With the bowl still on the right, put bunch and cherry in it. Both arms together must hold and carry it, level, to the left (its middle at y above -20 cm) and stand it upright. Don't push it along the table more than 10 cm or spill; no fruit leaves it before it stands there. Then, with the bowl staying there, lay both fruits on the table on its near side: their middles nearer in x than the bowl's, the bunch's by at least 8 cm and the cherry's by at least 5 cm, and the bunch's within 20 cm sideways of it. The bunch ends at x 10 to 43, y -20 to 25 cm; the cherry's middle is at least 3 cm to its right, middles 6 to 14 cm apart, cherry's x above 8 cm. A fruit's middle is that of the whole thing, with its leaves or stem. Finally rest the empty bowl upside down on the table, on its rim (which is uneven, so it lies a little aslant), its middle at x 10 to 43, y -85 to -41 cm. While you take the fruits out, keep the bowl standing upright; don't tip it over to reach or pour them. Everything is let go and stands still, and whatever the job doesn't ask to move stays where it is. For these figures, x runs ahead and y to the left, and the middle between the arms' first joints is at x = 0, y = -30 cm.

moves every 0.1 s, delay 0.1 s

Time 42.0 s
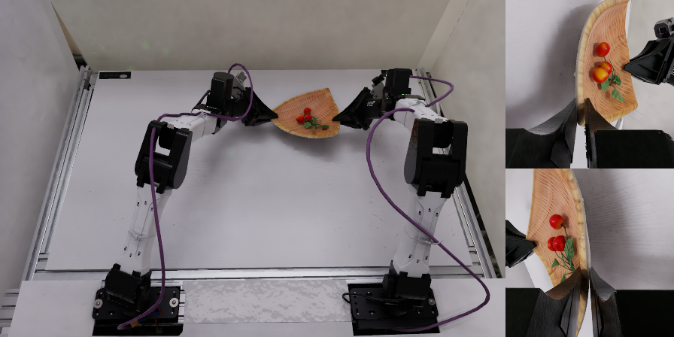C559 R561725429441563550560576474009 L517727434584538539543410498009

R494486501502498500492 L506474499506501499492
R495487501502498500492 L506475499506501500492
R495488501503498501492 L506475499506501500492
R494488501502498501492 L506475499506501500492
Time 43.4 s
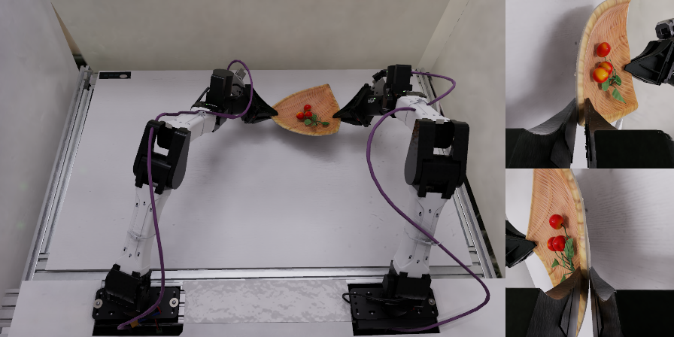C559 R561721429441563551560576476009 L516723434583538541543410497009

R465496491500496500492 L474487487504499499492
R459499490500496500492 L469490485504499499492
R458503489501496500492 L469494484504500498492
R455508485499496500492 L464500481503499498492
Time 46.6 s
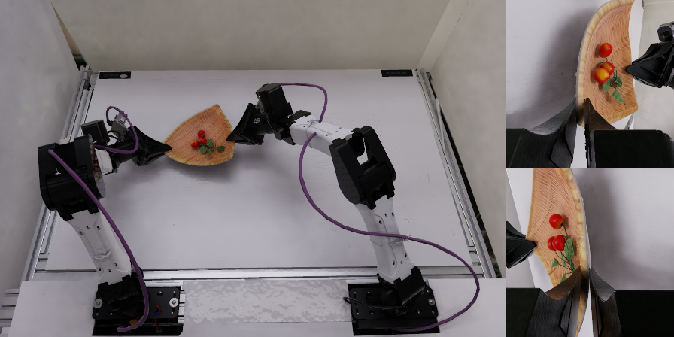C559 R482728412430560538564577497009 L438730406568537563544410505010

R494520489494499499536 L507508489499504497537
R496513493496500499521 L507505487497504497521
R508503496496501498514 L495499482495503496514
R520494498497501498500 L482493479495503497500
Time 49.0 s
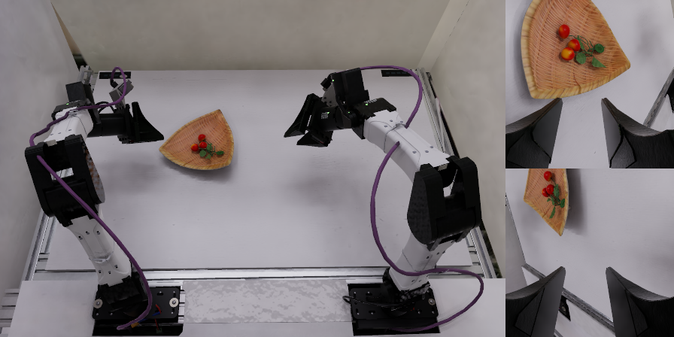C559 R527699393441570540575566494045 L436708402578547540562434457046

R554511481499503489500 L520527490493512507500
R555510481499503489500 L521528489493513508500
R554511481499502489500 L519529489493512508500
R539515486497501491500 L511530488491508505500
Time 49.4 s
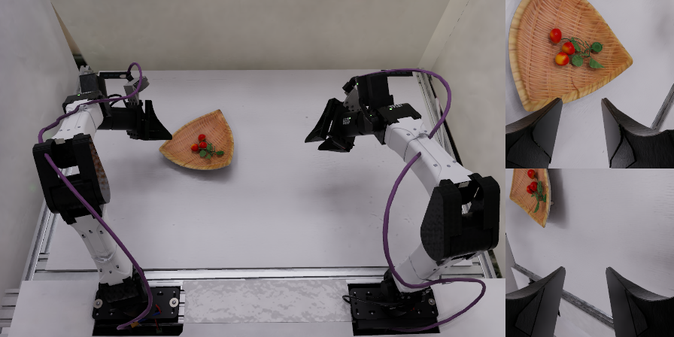C559 R541696388447572544578562493045 L443708403578553533561444444046

R539516485497501491500 L510530488491508506500
R541516485496501491500 L510530489491509507500
R549516482496501491500 L515530490492511508500
R554513483497502491500 L518530490492512509500
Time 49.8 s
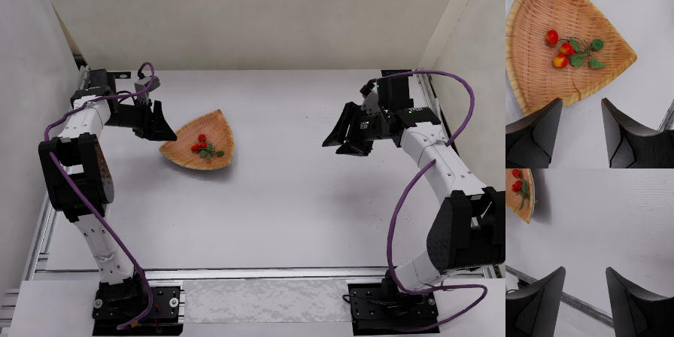C559 R552696385452575546581557491045 L446708403577557529560451437046

R552513482497501491500 L518532488492513509500
R550513481496499492500 L515533488492512510500
R549514482496499492500 L513534488492512511500
R549514483495499492500 L511536488492512511500
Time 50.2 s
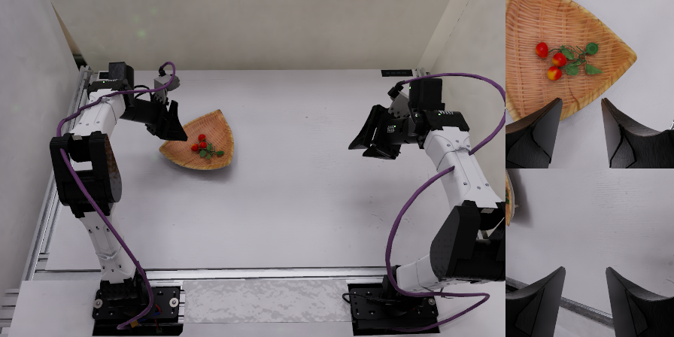C559 R568695382459577549585552489045 L453709403574563523555461427046

R546512485496498493500 L510536488492511511500
R533510488497497495500 L506535487491508508500
R528507492498497496500 L503536486490507508500
R524505495498497496500 L501536487490506507500
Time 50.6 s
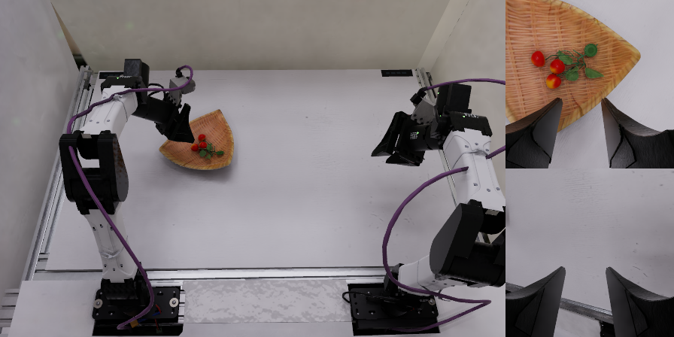C559 R579697378464580548587547487045 L457711403571568518551469420046

R524504496498498497500 L500536488490505507500
R523505497498499497500 L501536488489505506500
R519508496497499498500 L501535487489504505500
R516510496496499499500 L500534487489504504500
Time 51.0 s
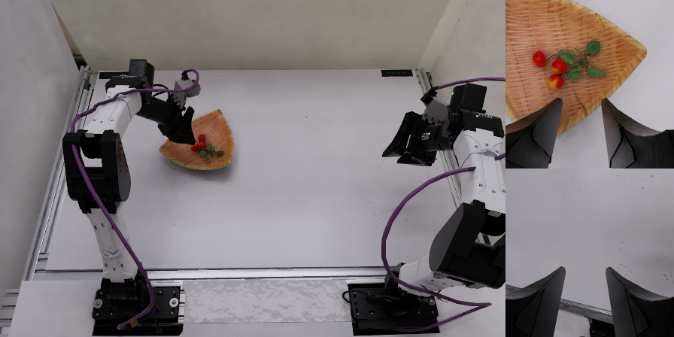C559 R585695377467580549589544488045 L458713404568571517548474417046

R514509497496499499500 L500533487489503504500
R514509499496499499500 L500533487488503504500
R514509499496499499500 L499533487488502504500
R514511499496500500500 L499533487488502504500
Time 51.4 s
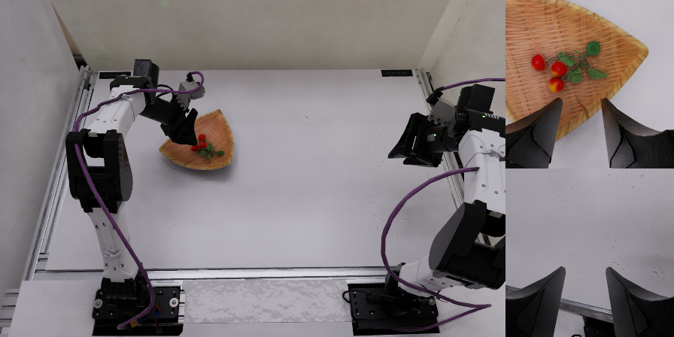C559 R588695377468581550590542489045 L459714404567573516546476415046

R511511499496500500500 L499532486488502503500
R508511499496500501500 L498531486488501502500
R505511500496499501500 L498530486487501502500
R505511500495500501500 L498530486487500502500
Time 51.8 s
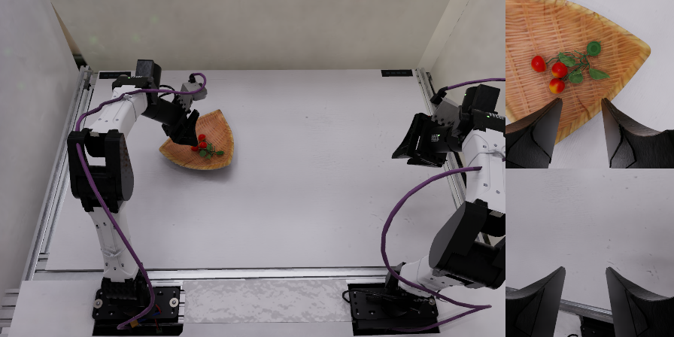C559 R590695376469581550590542489045 L459714404566573516545478414046

R505511500495500501500 L498530486487500502500
R505511500495500501500 L498530486487500502500
R505511500496500501500 L498530486487500501500
R505511500496500501500 L498529486487500501500
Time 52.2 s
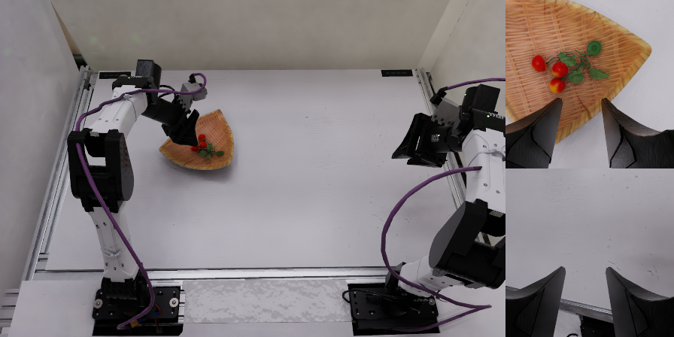C559 R590695376468581550590542489045 L459714404566574516545478414046

R505511500496500501500 L498529486487500501500
R505511500496500501500 L498530486487500501500
R505511500496500501500 L498529486487500501500
R505511500496500501500 L498530486487500501500
R505510500496500501500 L498529486487500501500
R503507500497500501500 L498530486487500501500
R501503500 L498530486487500501500
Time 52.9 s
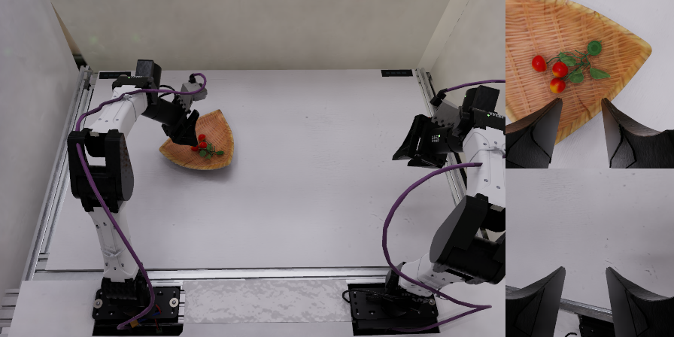C559 R591698376468582547590542487045 L459714404566574516545478414046

L498530486487500501500
L498529486487500501500
L498529486487500501500
L498527487487500501500
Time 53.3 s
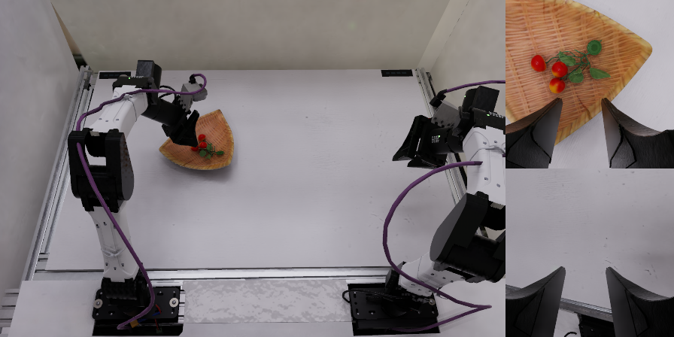C559 R591698376468582547590542488045 L459716404566574514545476414046

L499522488489500501500
L499520489490500501500
L499519490491500501500
L499519490491500501500
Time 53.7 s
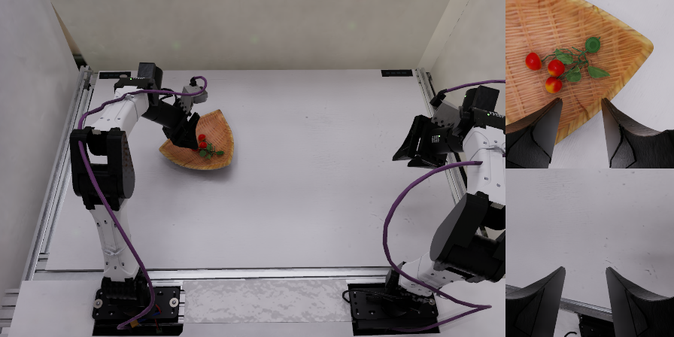C559 R591698376468582547590542488045 L459717403566574513545475414046

L499519490491500501500
L499519490491500501500
R515499498500501498500 L498519493492503504500
R530499496500501496500 L498517498494506507500
R543498494501502495500 L497511503497509509500
R546499492501501494500 L497505505500510510500
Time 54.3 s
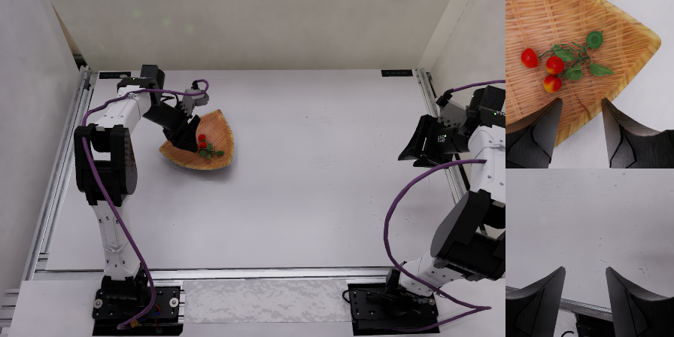C559 R599697376471583548590540485045 L458721404563578507543473414046

R544500490500499494500 L497504504501511510500
R542500491500498494500 L495506502500511511500
R527501493500497496500 L495508498498508509500
R512501495500497497500 L495510499498510510500
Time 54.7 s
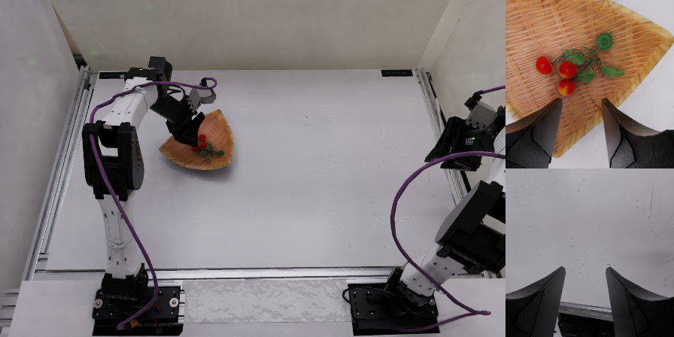C559 R614697374477584550592535483045 L459720407556582505536481408046

R499501496500497499500 L494511500499512512500
R496500498 L494514502501515515500
R496500499 L494519500501516516500
R495500499 L496528497499512512500
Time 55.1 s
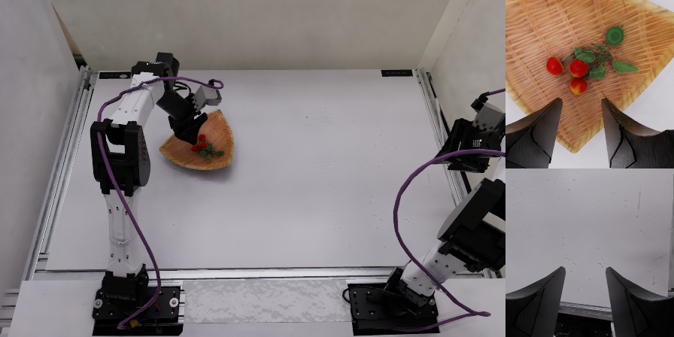C559 R615697373477584549593534484045 L458722410547588502526488404046

R495500499 L498534498498508508500
R495500499 L497534499498503505500
R495500499 L496533499498501503500
R496500499 L496531497497500502500
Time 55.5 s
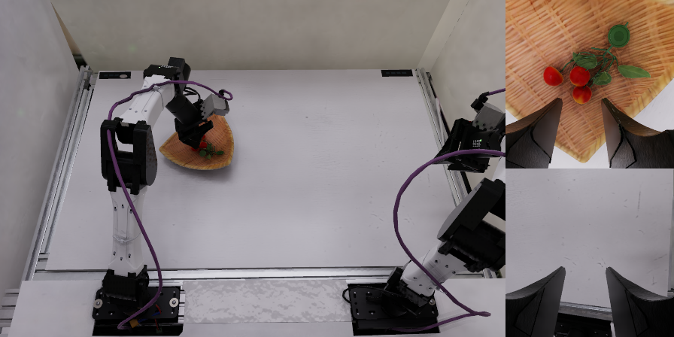C559 R615697373477584549593534484045 L459729410542591499520490403046

R496500499 L497530497497500502500
R497500498 L497530496497500502500
R497500498 L497530494497500502500
R497500498 L497529494497500501500
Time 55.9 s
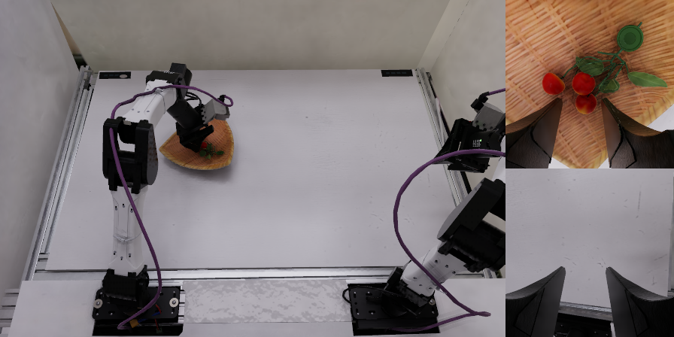C559 R615697373477584549593534484045 L459734411542591499520490402046

R497500498 L498529494
R497500498 L498522495497500501488
R497500499 L498519495497500501488
R498500499 L498518494497500501469
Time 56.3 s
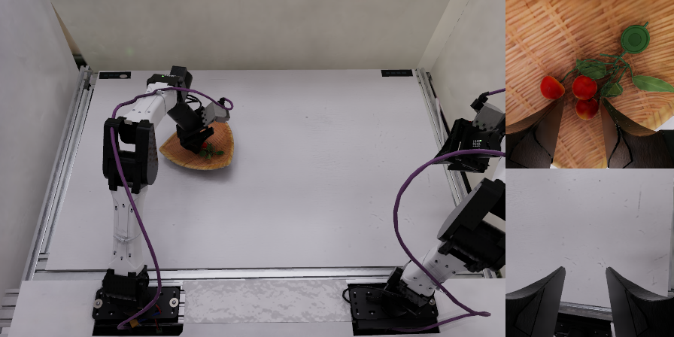C559 R615697373477584549593535484045 L459735412542591501520492402035

R498500499 L498518490495500501477
R498500499 L497518490495500501484
R498500499 L497517490495500501490
R498500499 L497517490495500501491
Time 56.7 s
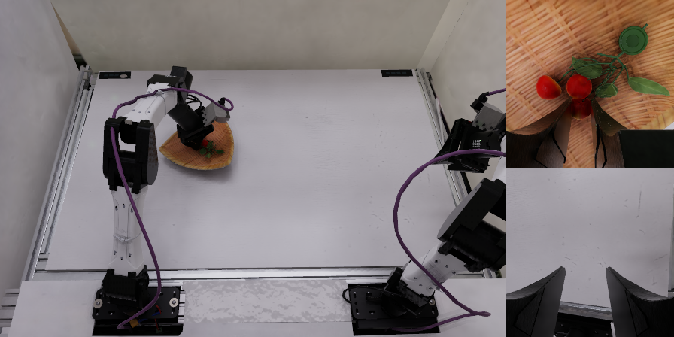C559 R615697373477584549593535484045 L459736412542591501520492402021

R498500499 L497517490495500501491
R498500499 L497505490495500501490
R498500499 L497495490495500501490
L497493490495500501490
L498486492496500501490
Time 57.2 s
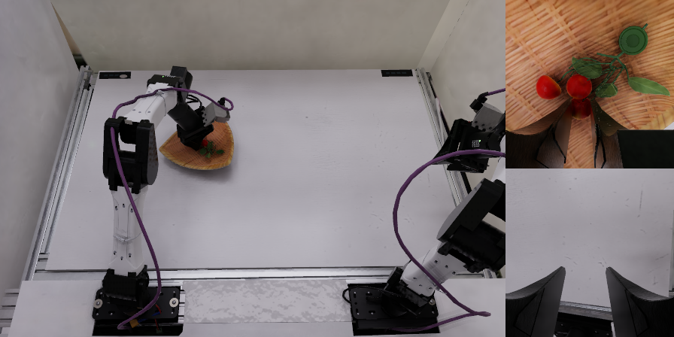C559 R614697373477584549593535485045 L459735411542591499519490402021

L498481495497500501490
L498479498
L498480497
L498485495
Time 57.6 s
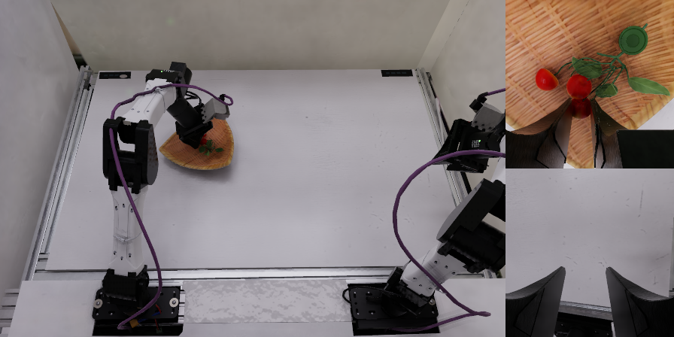C559 R614697373477584549593535485045 L459730411542591499519491402021

L498488494
L498487495
L498487496
L498487497
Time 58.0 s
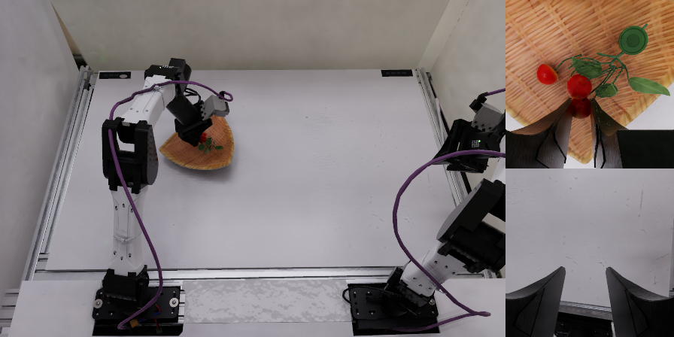C559 R614697373477584549593535485045 L459728410541591498519489402020

L498490497
L498492497
L498495497
L498496498
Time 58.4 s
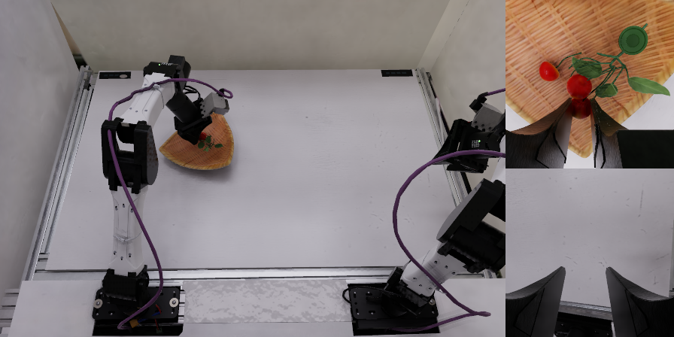C559 R614697373477584549593535485045 L459726410541591498519489402020

L498496499
L499496499
L498497499
L498497499
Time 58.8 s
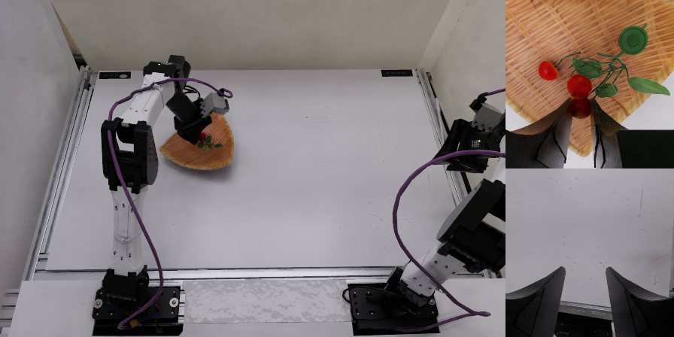C559 R614697373477584549593535485045 L459726410541591498519489402020

L498497499
L498497498
L498497499
L498497499
L498497499
L498497499
L498497499
L499498499
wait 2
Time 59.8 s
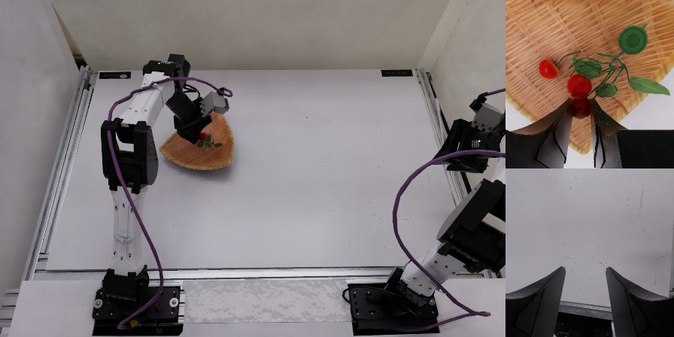C559 R614697373477584549593535485045 L458725410541591498519489402020

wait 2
L494483488501495501490
L489465477502491501490
L484450463503488502490
L480432460507485502490
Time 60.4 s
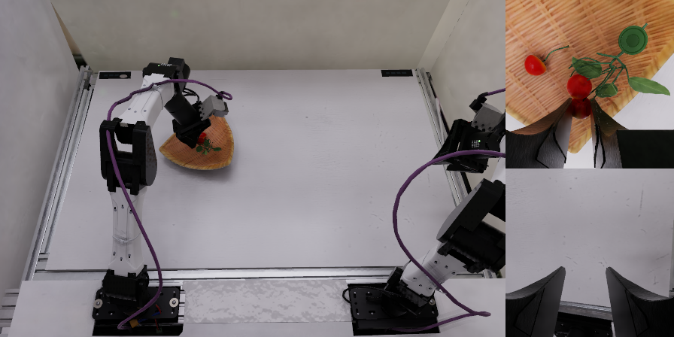C559 R614697373477584549593535485045 L457723403539592494523485404020

L479436461509484501490
L478452461508484501490
L479473461504485501490
L480489462503486502490
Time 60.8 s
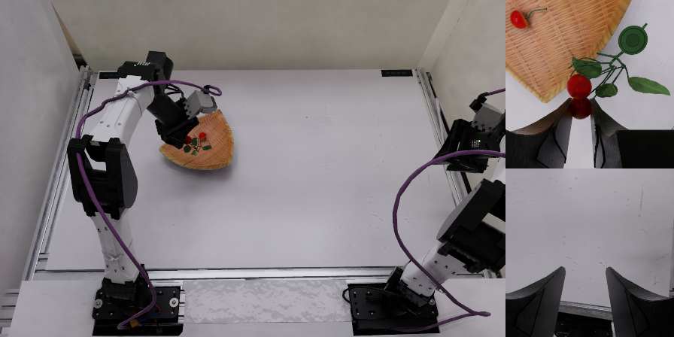C559 R614697373477584549593535485045 L451705391538592506535492406020

L480495462503487502490
L480495462505487502490
L480500465507487501490
L481508468508486501490
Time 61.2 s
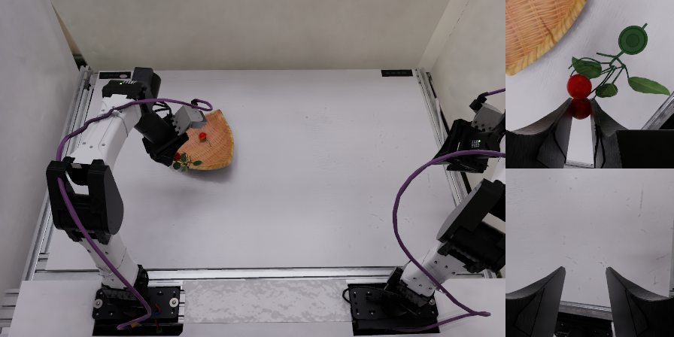C559 R614697373477584549593535485045 L445705377534593510544493410020

L482515470507486501490
L486526479507486502490
L488532487508486502490
L490537493508487502490
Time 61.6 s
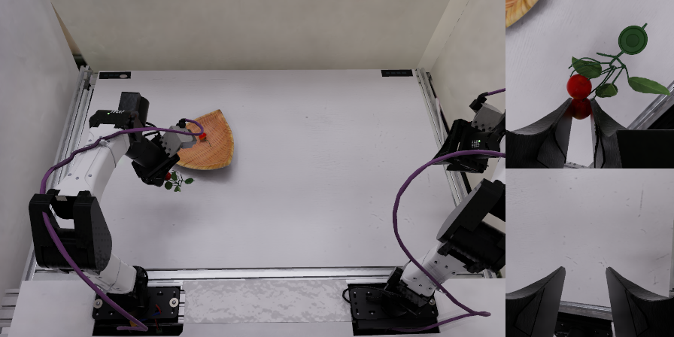C559 R614697373477584549593535485045 L440713366531594515553496415020

L492539497509487502490
L492540502510487501490
L493539504510487501490
L495535508510490501490
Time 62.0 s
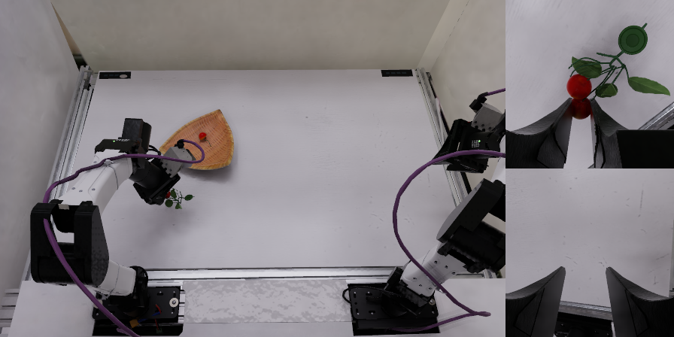C559 R614697373477584549593535485045 L438727361527595518561497421020

L497530512510492500490
L498522514509494500490
L499519512507496500490
L499516509505496500490
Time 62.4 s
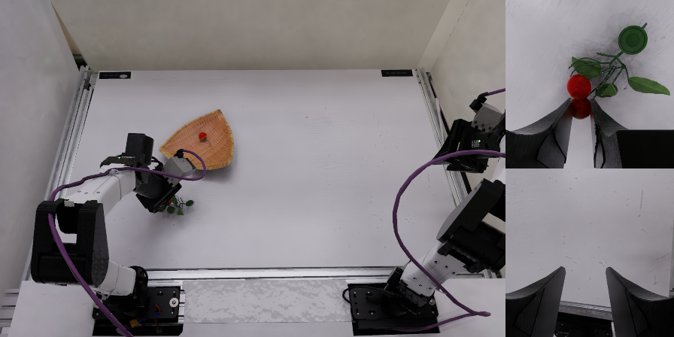C559 R614697373477584549593535485045 L438734362526594524564502423020

L499515505504497500490
L499511503503497500517
L499508502502497499517
L499506501502498499515
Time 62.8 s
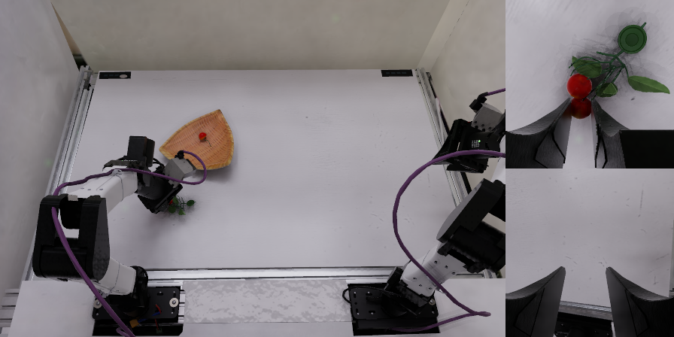C559 R614697373477584549593535485045 L438737364526593526564504424035

L499505500
L499505499
L499505498
L499505498
L500490499501496499508
L500475500500494499508
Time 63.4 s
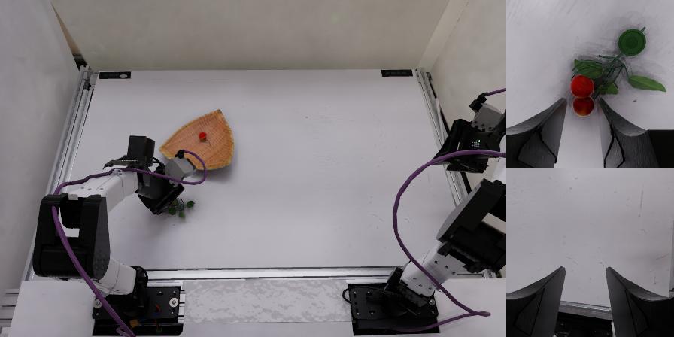C559 R614697373477584549593535485045 L438737364526593526564504424039

L502464505500487499506
L504454515501480498500
L508462523501475498500
L511474526499473498500
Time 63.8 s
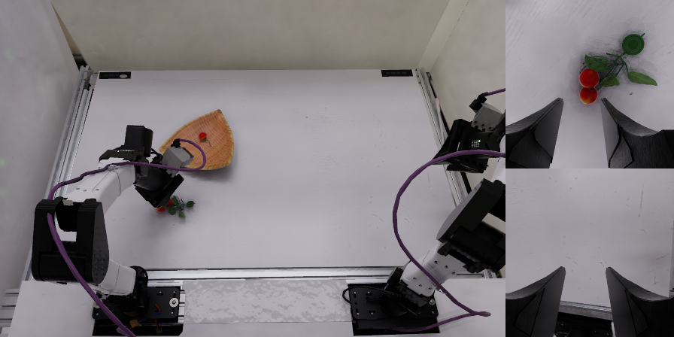C559 R614697373477584549593535485045 L438726368523593529574503432044

L513487530497471498500
L514496534495470498500
L514499539496469498500
L515498542498468498500
